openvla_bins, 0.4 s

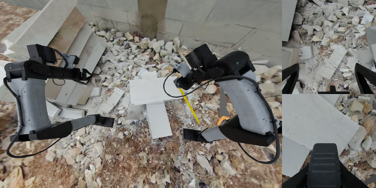R 234 -66 476, -10 8 99, 76 -63 13, 32. L -374 -124 513, 13 -17 98, 99 9 -12, 98. Camera 832, -7 -33 -94

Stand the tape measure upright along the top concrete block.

146 108 128 122 128 185 0 128 128 128 128 128 128 255
